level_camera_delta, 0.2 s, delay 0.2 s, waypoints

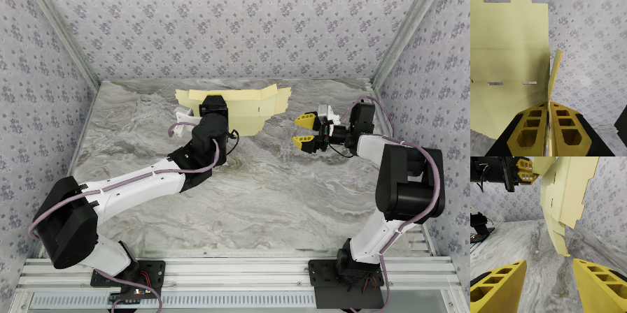R 181 683 487, -97 9 21, 21 1 98, 59. L -57 551 498, -3 5 100, 1 -100 5, 1. Camera 855, -1 86 50, 100 1 0

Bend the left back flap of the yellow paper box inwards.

R473494524511497508497 L500500500500500500499
